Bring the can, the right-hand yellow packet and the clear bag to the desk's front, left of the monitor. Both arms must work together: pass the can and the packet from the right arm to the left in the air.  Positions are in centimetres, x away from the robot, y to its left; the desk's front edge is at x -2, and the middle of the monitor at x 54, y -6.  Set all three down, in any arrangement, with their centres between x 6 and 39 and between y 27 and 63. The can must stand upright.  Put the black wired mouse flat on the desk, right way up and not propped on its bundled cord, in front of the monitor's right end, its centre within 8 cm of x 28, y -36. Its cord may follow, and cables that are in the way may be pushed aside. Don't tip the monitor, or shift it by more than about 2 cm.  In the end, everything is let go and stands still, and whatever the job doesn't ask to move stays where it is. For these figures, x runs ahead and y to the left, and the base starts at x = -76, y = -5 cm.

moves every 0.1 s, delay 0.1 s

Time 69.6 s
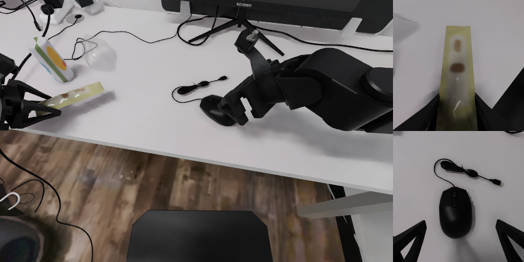C561 R522579317455575548572499570094e619538285 L416589317559570541556501417040e366516237

R493502490 L493514504
R493502491499499501500 L494514503
R493502491 L495513502
R493502490 L495512502
R493502490 L495512502
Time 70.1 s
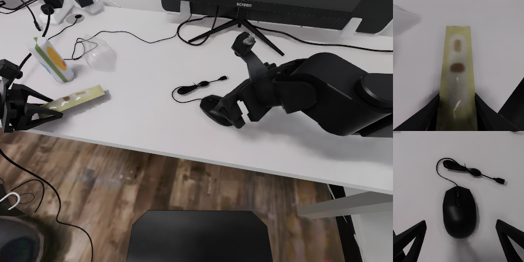C561 R521580315455575548572499569094e617539286 L414593318559569541556501417040e366518239

R494502491 L495512502
R494502491 L496509502
R495501492 L497507502
R495501493 L498505501
R495501493 L499505501
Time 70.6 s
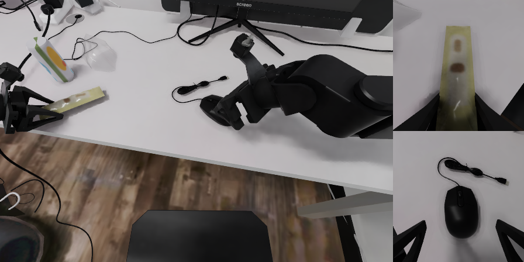C561 R521580315455575548572499569094e616539287 L413595318559570541556501417040e366519240

R495501493 L499505501
R497501494 L499505501
R498501497 L499505501
L499503500
hold
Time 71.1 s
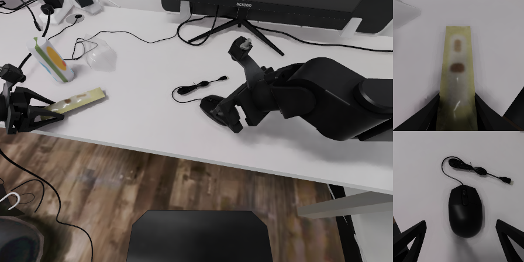C561 R520581313454575547571500570094e616540287 L413596319559570541556500417040e366519240

hold
hold
R498510509500499499500 L500500500499500500523
R495518517500497500500 L500500500500500500524
R499518519 L500500501500500500518
R503519517499503498500
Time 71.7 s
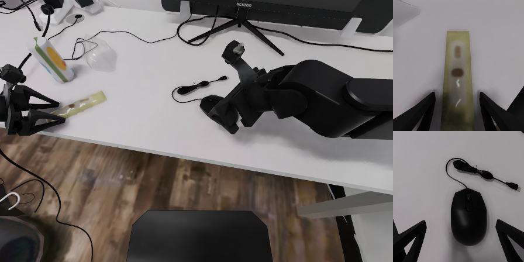C561 R517584315451575545567500574094e615541287 L413596319559570540556500417060e366519241

R500518511
R499521509
R500517509
R501512509
R500510507
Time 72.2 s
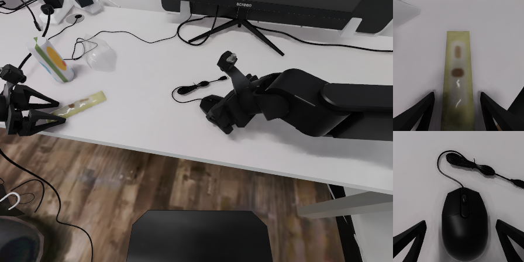C561 R516591318452576545568500573094e614544287 L413596319559570540556500417061e366520241

R501510506
R501510506
R501510506
R501511506
R502508505
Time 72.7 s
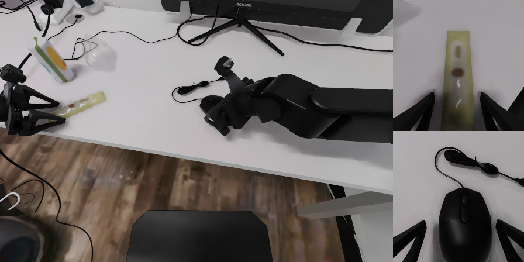C561 R515595319452576545568500573094e612546288 L413596319559570540556500417061e366520241

R503505505
R503502505
R502502505
R503502505
R503502505500501499460
R502501504500500500460
